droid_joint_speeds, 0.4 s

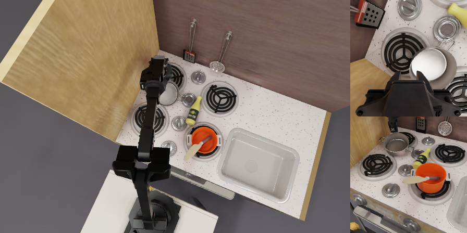R joints 21 29 -10 0 58 78, 411 154 86, 22 8 -97, -82 -53 -23, 27. Camera 144 -15 772, 23 11 -97, 40 -91 -1

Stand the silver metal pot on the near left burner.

[0.00, 0.21, -0.03, 0.00, -0.17, 0.00, 0.51]
